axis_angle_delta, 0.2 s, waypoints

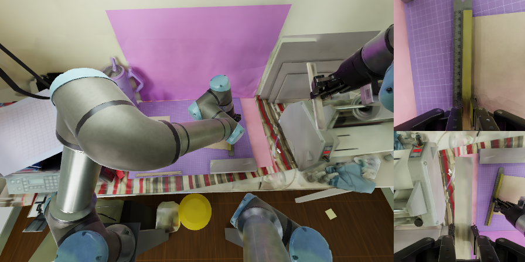R 399 -371 399, 31 0 -95, 0 100 0, 23. L 521 -183 19, -5 -27 -96, 10 96 -27, 13. Camera 66 -7 779, 49 0 -87, -2 -100 0

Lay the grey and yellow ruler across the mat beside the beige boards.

right position: 0.0 0.0 0.0; gripper: 0.0
left position: 0.0 1.4 0.1; rotation: 0.00 0.00 1.00 2.6; gripper: 0.0
